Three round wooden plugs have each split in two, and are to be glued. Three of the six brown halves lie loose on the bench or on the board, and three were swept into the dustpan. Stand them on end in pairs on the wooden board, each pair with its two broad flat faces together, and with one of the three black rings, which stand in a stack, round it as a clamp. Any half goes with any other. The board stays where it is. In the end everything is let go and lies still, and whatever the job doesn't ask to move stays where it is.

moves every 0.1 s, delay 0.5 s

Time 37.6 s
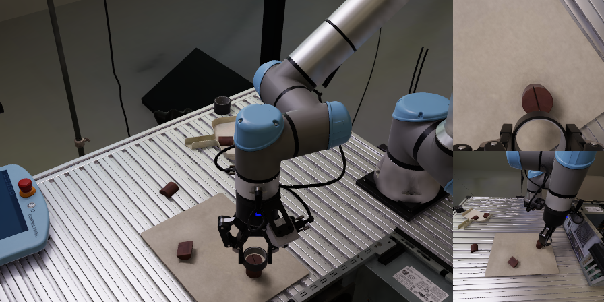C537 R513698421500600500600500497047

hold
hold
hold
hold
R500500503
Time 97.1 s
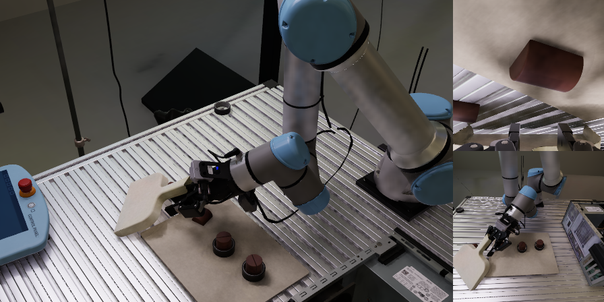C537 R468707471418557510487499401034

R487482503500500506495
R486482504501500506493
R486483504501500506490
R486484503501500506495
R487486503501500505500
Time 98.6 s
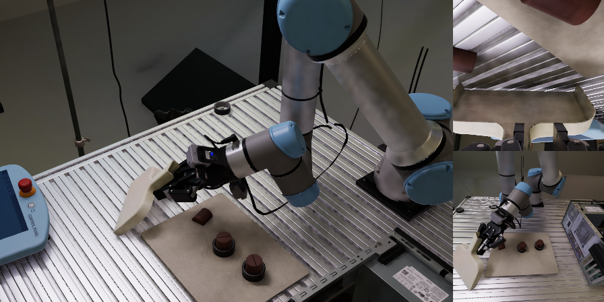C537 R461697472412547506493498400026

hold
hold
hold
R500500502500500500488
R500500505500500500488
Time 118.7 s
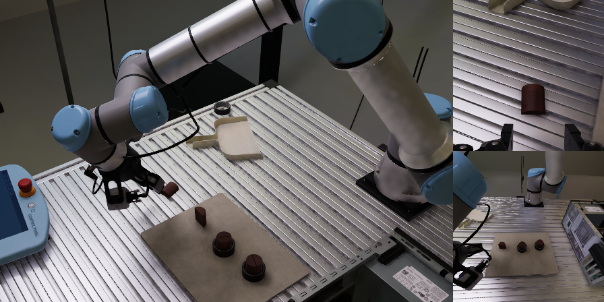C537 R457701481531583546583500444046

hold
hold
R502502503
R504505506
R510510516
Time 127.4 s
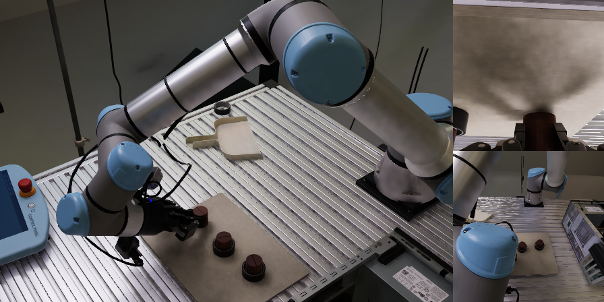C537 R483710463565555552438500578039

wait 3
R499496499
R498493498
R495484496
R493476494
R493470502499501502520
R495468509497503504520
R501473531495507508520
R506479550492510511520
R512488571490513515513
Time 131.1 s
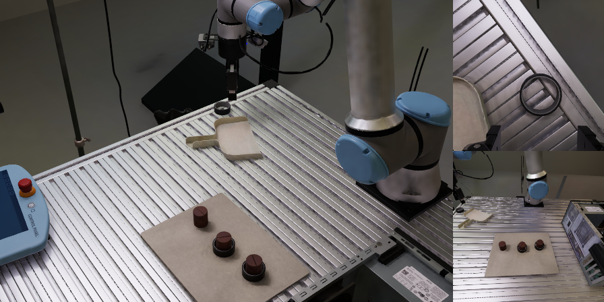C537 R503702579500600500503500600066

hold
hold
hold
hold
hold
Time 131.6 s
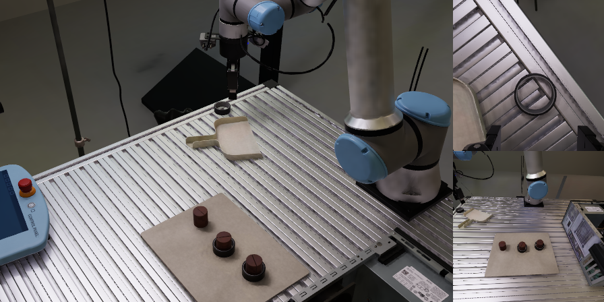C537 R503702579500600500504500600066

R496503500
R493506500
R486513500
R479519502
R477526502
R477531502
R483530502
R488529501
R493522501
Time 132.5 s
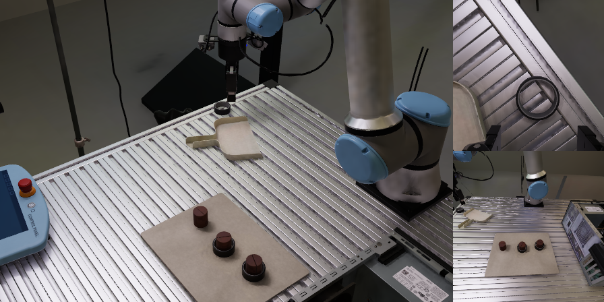C537 R501704579500600500504500600066

R496515501
R498509501500501499460
R499506500500501499460
R500503500500500499460
hold
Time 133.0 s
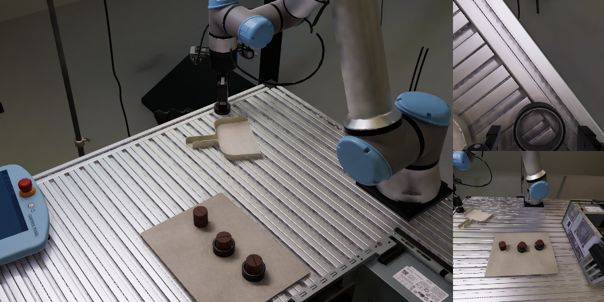C537 R496713579500600500503500600066

R500500501500500500460
R500499501500500500460
R500499501500500500460
R500496500500500500460
R500493500
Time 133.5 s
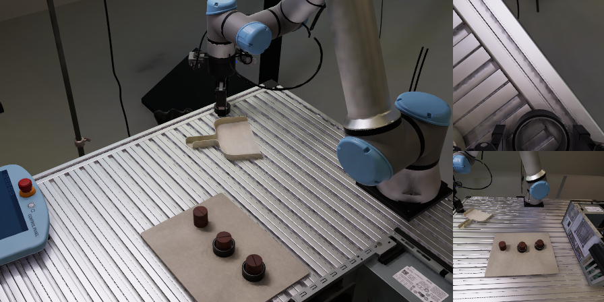C537 R495716579501600500504500600048

R500483494
R500472487500501500490
R500462470500503501490
R500456455500504501490
R501460434500506500490
R501465418500507500490
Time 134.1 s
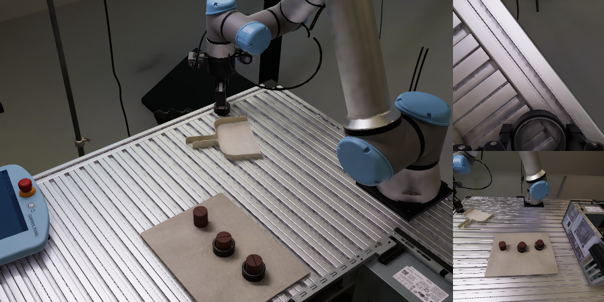C537 R495715579501600500504500600047

R501474405500508500490
R502482398500509500490
R502488393500509500490
R502492391500510500490
R502494390500510500490
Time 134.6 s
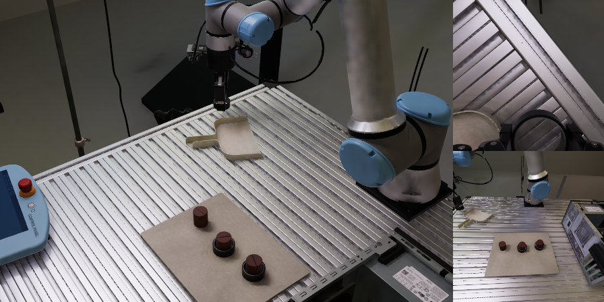C537 R495704564500600500509500600047

R503495389500510500490
R503495389500510500490
R503495389500509500490
R503496389500509500490
R503496389500509500490
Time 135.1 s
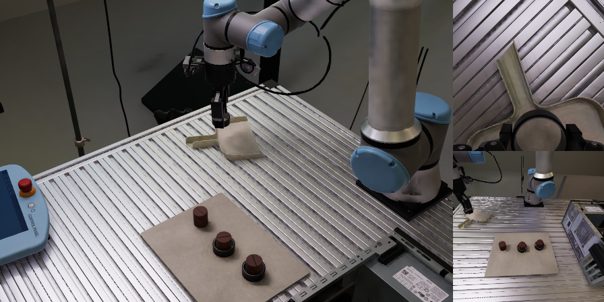C537 R495700533500600500518500598047

R503496389500510500490
R503496389500510500490
R503496396500509500490
R502495404500508501490
R502496423500507500490
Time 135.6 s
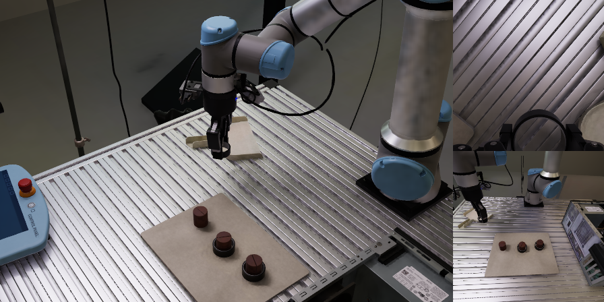C537 R495699503500600500527500596047

R502497440500505500490
R502498461500504500490
R502498476
R501499487
R501499494
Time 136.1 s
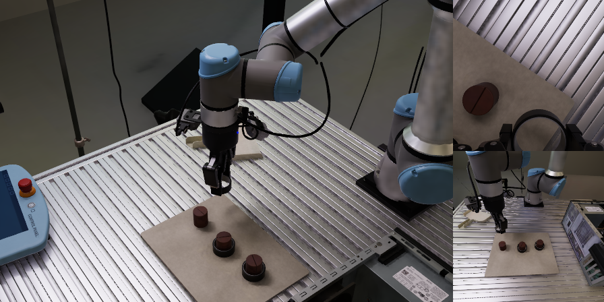C537 R496698472500600500536500593047

R501499497
hold
hold
hold
hold
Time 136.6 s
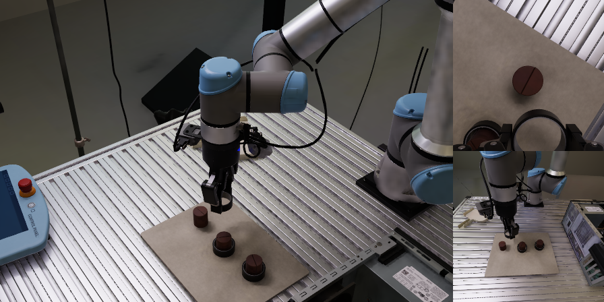C537 R496698462500600500539500592047

hold
R496500501
R493501502
R484503504
R476506507
R470509508
R465512509
R470516508
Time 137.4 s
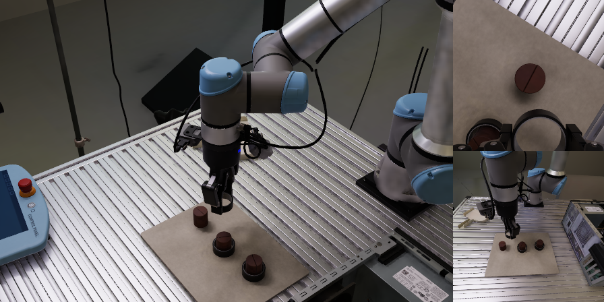C537 R496697462500600500539500592047

R475519507
R483523505
R490526503
R494529502
R497531501
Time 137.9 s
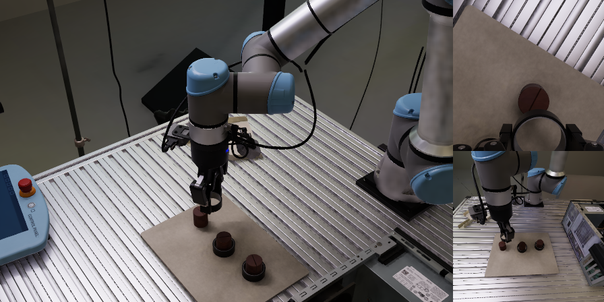C537 R489699464500600500539500592047

R500530500
R500527500
R501520500
R501514500
R501509500500499500514
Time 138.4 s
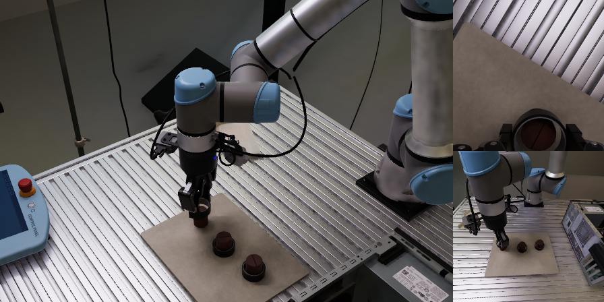C537 R484707465500600500539500592047

R501506500500499500512
R501505500500499500512
R501504500500500500512
R501502500500500500512
hold
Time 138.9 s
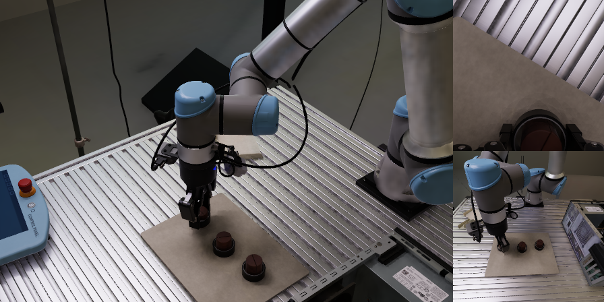C537 R484712465500600500539500592047

hold
hold
hold
R499496500
R499492500
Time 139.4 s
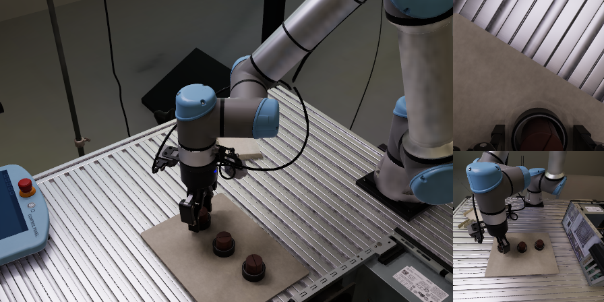C537 R485713465500600500539500592059

R499482500
R499472500
R501460499
R503450499
R508441496
R513434494
R516433493
R519435492
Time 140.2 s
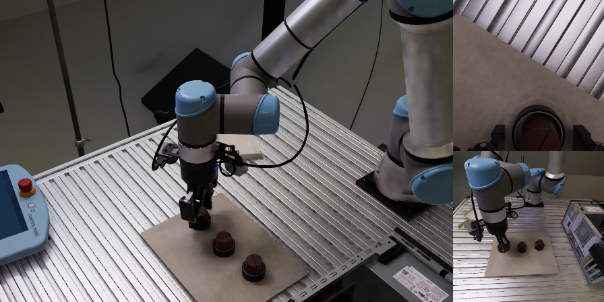C537 R485709465500600500539500592059

R516446493
R514457494
R509471496
R505482498
R503490499
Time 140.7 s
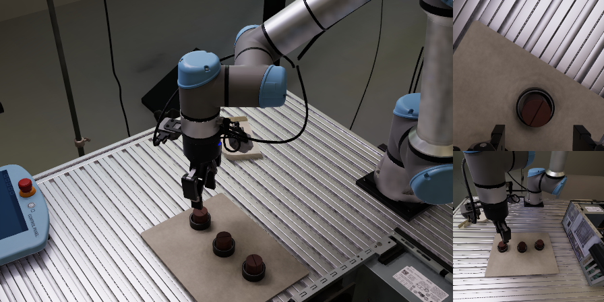C537 R488691463500600500539500592059

R501494500
R500497500
hold
hold
hold
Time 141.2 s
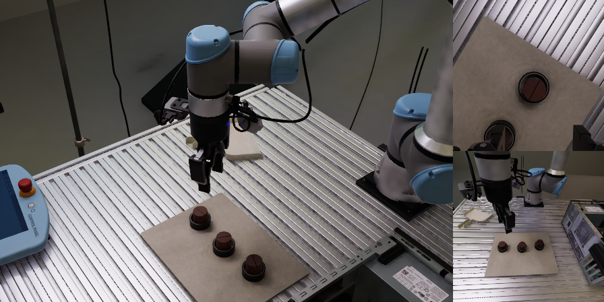C537 R491681462500600500539500592059

hold
hold
hold
hold
hold
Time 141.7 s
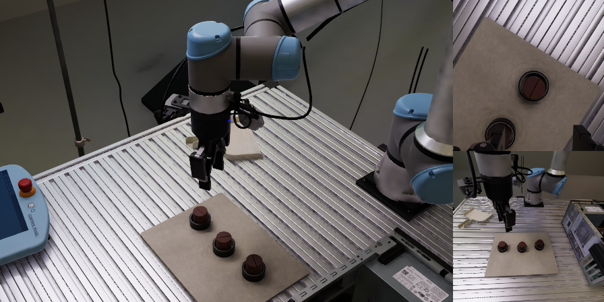C537 R491680462500600500539500592059

hold
hold
hold
hold
hold
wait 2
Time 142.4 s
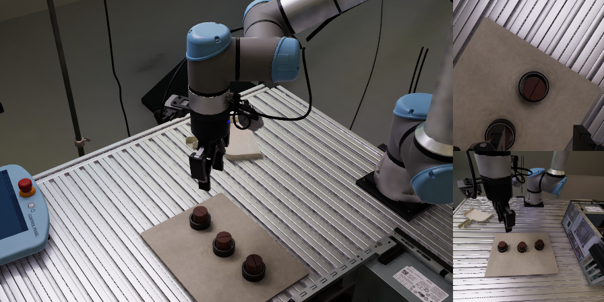C537 R491681462500600500539500592059

done
